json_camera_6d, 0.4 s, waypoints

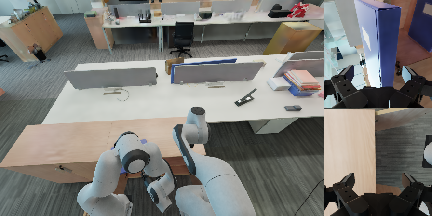R 177 226 886, 0 65 76, 5 76 -65, 85. L -167 492 1017, -62 -37 70, 5 86 50, 85. Camera 1558, -2 -62 -78
{"right": {"position": [0.177, 0.226, 0.886], "rotation": [0.999, -0.042, 0.035, 0.054, 0.755, -0.653], "gripper": 0.085}, "left": {"position": [-0.167, 0.492, 1.017], "rotation": [0.786, -0.342, 0.515, 0.049, 0.865, 0.500], "gripper": 0.085}}

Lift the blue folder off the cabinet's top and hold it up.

{"right": {"position": [0.177, 0.226, 0.886], "rotation": [0.999, -0.042, 0.035, 0.054, 0.755, -0.653], "gripper": 0.085}, "left": {"position": [-0.173, 0.504, 1.016], "rotation": [0.795, -0.358, 0.489, 0.041, 0.837, 0.546], "gripper": 0.085}}
